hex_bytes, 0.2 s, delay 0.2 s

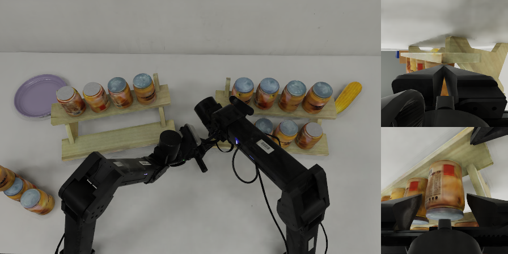R 143 790 408, 41 81 42, -73 1 68, 77. L 63 841 383, 85 33 41, -43 1 90, 0. Camera 892, -1 88 47, 100 1 0

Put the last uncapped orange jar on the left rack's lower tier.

7E08096A07DA8027F024D84886C5766AF840741C86
